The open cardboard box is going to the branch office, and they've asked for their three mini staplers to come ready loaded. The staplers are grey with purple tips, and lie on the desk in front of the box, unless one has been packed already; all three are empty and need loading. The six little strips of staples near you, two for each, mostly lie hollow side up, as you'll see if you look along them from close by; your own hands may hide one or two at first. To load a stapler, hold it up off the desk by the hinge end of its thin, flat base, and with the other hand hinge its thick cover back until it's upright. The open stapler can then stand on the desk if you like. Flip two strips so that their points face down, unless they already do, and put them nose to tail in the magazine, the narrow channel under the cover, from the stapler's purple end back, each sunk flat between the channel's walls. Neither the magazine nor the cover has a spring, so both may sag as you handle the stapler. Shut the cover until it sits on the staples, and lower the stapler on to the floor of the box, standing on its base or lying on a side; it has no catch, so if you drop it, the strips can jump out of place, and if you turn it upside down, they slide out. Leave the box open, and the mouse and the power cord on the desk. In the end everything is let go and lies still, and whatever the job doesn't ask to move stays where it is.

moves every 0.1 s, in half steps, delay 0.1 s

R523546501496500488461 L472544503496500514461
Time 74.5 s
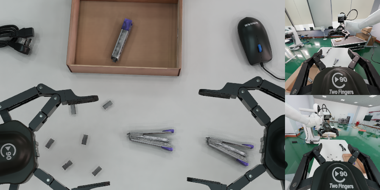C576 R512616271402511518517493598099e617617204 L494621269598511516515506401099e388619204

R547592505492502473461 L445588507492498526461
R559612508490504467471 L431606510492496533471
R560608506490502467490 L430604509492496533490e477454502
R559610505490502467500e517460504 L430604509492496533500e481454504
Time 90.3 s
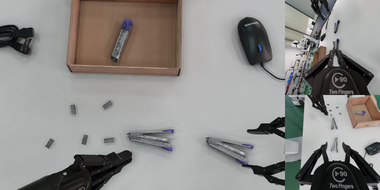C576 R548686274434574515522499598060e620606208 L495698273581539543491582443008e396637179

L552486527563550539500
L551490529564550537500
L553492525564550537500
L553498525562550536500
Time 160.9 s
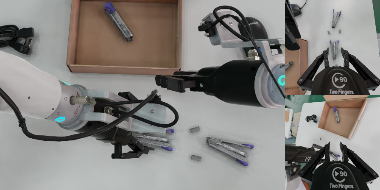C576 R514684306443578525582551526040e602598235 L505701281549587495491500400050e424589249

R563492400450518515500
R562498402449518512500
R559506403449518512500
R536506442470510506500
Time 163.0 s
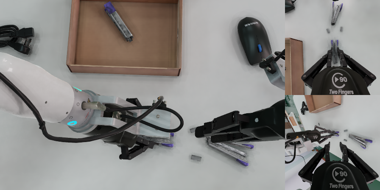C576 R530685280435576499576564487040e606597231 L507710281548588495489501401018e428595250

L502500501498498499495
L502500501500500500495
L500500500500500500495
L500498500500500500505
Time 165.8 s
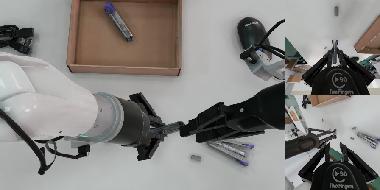C576 R522681279432573488573566486040e590593244 L511694283537593506495495600016e427589250

L507484504537582510500
L507488504521544504500
L503496502504510501500
hold
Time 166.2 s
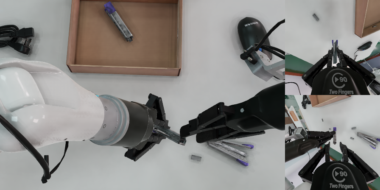C576 R522681279432573488573566486040e590593244 L512692283536593508539477589016e428588250

hold
L503498499
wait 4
R491510499
R479520498
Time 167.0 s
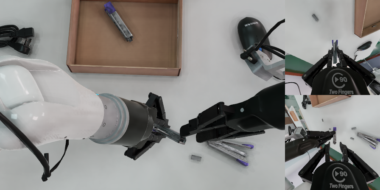C576 R522681279432573489573566486040e590593244 L512692283536593508539477589016e428588250

R474526495
R476526496
R483520496
R488512497
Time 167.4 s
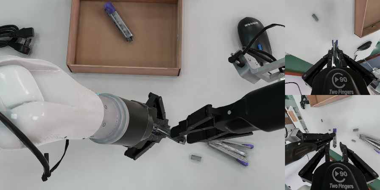C576 R518686279432573489574566486040e590595243 L512692283536593508539477589016e428588250

R492504497500500500460
R495500497502500501460
R499500497502500501473
R500500500499500502485e495496504
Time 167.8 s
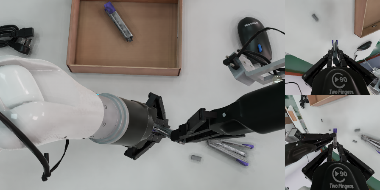C576 R517687279432573489574566487016e591596243 L512692283536593508539477589016e428588250

R500500500500500500485e488496507
R498500499498500499485
Re496500502
hold
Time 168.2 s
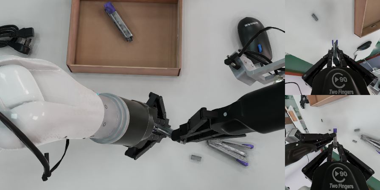C576 R517686279432573489573567486016e590596243 L513692283536593508539477589016e428588250

hold
hold
hold
hold
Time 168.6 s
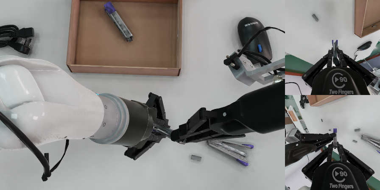C576 R517687279432572489573567486016e590596243 L512692283536593508539477589016e428588250

hold
hold
L500500500500500500521
L500500500500500500521
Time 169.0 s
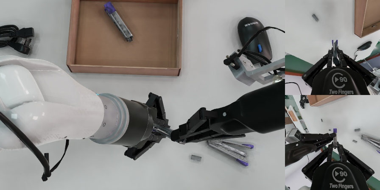C576 R517687279432572489573567486016e590596243 L512692283536593508539477589019e428588250

L500500500500500500515
hold
hold
hold
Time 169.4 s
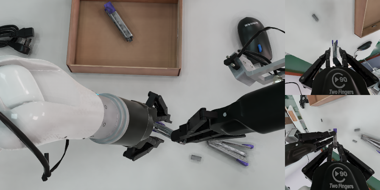C576 R517687279432572488573566486016e590596243 L512692283536593508539477589036e427587250

hold
L488468497
L476436493
R500508500531474504490 L477454499484462492500
R500516500558446507490 L480492501468424484500
R509522501565442507490e534510477 L481512497460414481500
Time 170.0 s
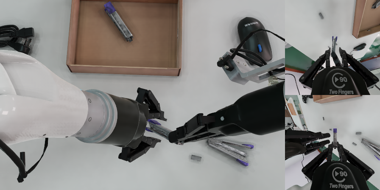C576 R516687279432573490572569508016e592596242 L509684283538592508520484597036e423584249

R508526503563444506490 L483514493458416480500
R507524500563442506490 L484512495456418480500
R509524501564442504490 L483512493454418479500
R507522500564442501490 L483512496451418480500e460538474
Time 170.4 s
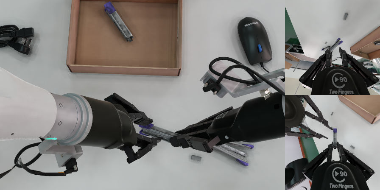C576 R516691279432573495550552569016e598599237 L506686282547588506458517589036e414589245

R509524501564442501490 L482512495448420480500e464538471
R506524502564442501490 L481516492444422483500
R506526499563442499490 L481514492444424483500
R506514499534468499490 L484512495444424483500
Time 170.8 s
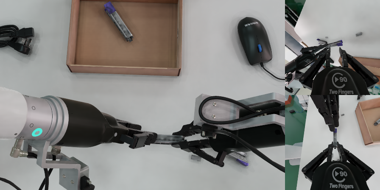C576 R516695279432574500509508599016e603602233 L503688282557582504423551537036e407595240

R506506502506496499490 L484512495442424483500
L484512495439426484500
L483514493436428484500
L483514493434430483500
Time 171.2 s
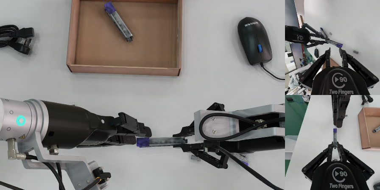C576 R516696279433574501501500600016e604603231 L500690281565576503429562467036e403599236

L484514492433432485500
L483514489431434485500
L485512490429436484500e500530488
L485514490428436486500e506532492
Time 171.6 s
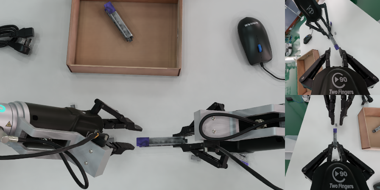C576 R516696279433574501501500600016e604603231 L496693280572569502467536413036e401602233

L490514486425440486500
L498508489458468491500
L504504493489494498500
L504500493
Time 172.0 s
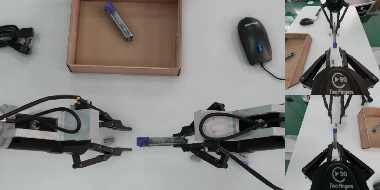C576 R516696279433574501501500600016e604603231 L494695278577564500500500400036e402607232

hold
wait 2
L510508499
L523516501
L529524500
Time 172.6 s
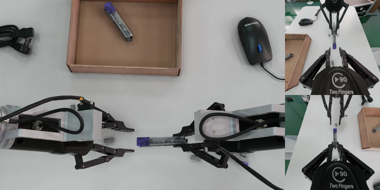C576 R516696279433574501501500600016e604603231 L496695278577564500500500400036e403607233

L528526497
L521518497
L513512499
L506508499500500500480
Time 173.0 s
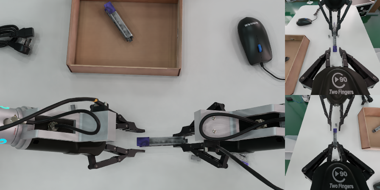C576 R516696279433574501501500600016e604603231 L501699278577564500500500400036e406610234

L501504498500500500480
L500502500500500500486
hold
hold
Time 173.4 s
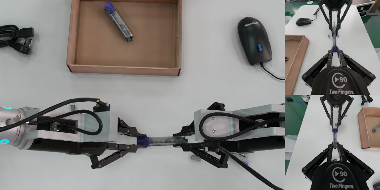C576 R516696279433574501501500600016e604603231 L501699278577564500500500400017e406610234

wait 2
L498494499
L497486501
L497470501
L499460502
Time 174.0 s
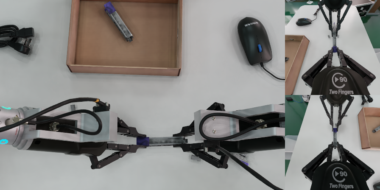C576 R516696279433574501501500600016e604603231 L501698278577564500500499400017e406609234

L505452503
L511448502
L518446502
L522448503
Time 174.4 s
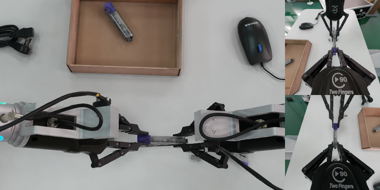C576 R516696279433574501501500600016e604603231 L503689278577564500500499400017e403604234

L528454502
L533458500
L540464500
L545468501
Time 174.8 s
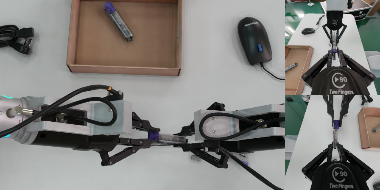C576 R516696279433574501501500600016e604603231 L508680278577564500501499400017e403599235

L550474500
L553480499
L549488499
L542494499
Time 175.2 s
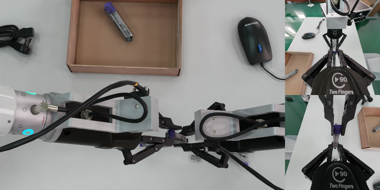C576 R516696279433574501501500600016e604603231 L518676278577564500500499400017e406597238

L530498498
L520500499
L510500499502500501511
L506498499502500501511
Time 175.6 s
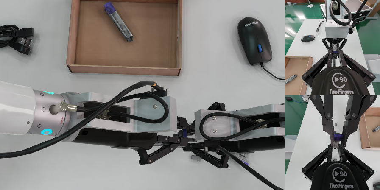C576 R517696279433574501501500600016e604603231 L523676278577564500500500400019e409597240

L500496500500502500508e501508498
L499498502e501508498
hold
L501502496
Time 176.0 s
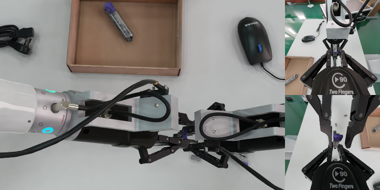C576 R516696279433574501501500600016e604603231 L523676278577564500500500400027e409597241

L502496501
hold
hold
hold
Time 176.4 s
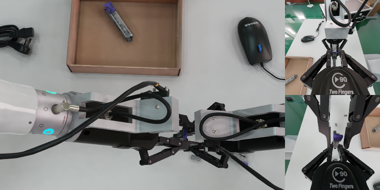C576 R516696279433574501501500600016e604603231 L524676278577564500499500400027e409597241

hold
hold
L477478502
L454454501
R498512499 L431484510501494513500
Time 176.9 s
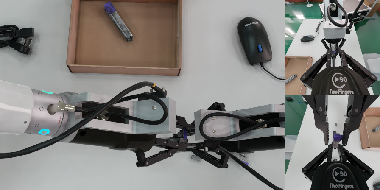C576 R516696279433574501501500600016e604604231 L521673277577564499499499400027e408596240

R497524498 L419528511501492524500
R497532498 L415552509500494529500
R496532499 L420554509500492526500
R497522501 L425558505500494526500
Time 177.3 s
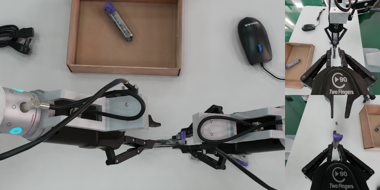C576 R516701279433574501501499600016e603606231 L505679278566576502504498400027e404589239

R497514501 L427562509500494526500
R499510502 L431562510501494524500
R499508502 L435564505501494524500
L437568504501494524500
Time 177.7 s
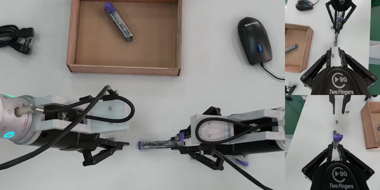C576 R516704279433574501501500600016e602607231 L490692279550586504510498401027e404587239

L441568506502496523500
L467540502501500513500e505514503
L492512497e500512500
hold
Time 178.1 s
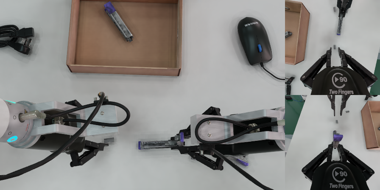C576 R516704279433574501501500600016e602608232 L480702280539592506513501401027e406588240

hold
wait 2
L511528502500496500500
L521552504500492500500
L516546498
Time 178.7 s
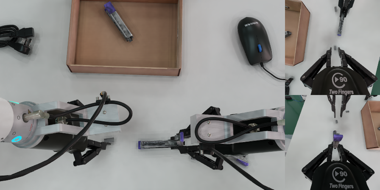C576 R516704279433574501501500600016e602608232 L482705281539592507515501401027e407589240

L508524496
L503510499
L500506500
L500504500500500500480
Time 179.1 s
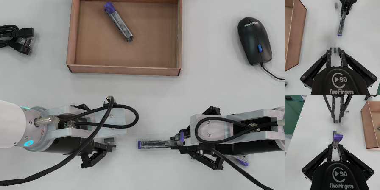C576 R516704279433574501501500600016e602608232 L483710281539592507516500401027e408592241

L500502500500500500480
L500500500500500500487
L500500500
hold
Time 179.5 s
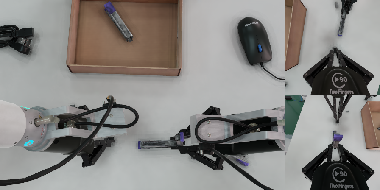C576 R516704279433574501501500600016e602608232 L483710281539592507516500401008e408593241

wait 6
L500484500
L500468500
L537466495500510481500
L570474491503520463500
L578486480500516457500
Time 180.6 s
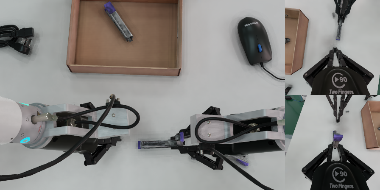C576 R516704279433574501501500600016e602608232 L489705281547588505509501400008e407593240

L580488474498516456500
L558500481497506476500
L543512485494498494500
L529508495
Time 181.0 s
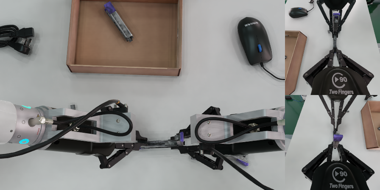C576 R516704279433574501501500600016e602608232 L502703278566575501501500400008e407605237

L513508499
L503506499
hold
hold
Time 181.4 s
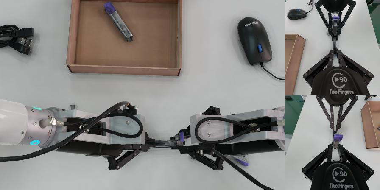C576 R516704279433574501501500600016e602608232 L505704278566575500500500400008e409606238

hold
L501504498
L503504499
L503504499
L503504499
L502504501
